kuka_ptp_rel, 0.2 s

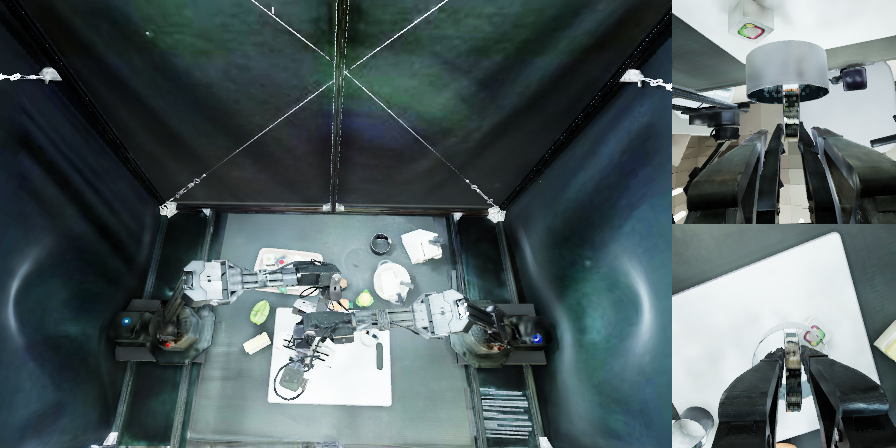R joints 4 35 -34 18 80 -68, -106 76 137, -32 11 -94, 33 94 0, 11. L joints 12 30 -10 -41 99 -56, -62 62 144, -72 26 -64, -34 -94 -1, 32. Camera -211 12 1240, 43 -2 -90, 1 -100 2

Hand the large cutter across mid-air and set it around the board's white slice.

R: GRIP(0.0)
L: PTP_REL {A1 -0.52, A2 -0.13, A3 1.18, A4 -0.12, A5 -1.11, A6 0.31}
L: GRIP(32.2)
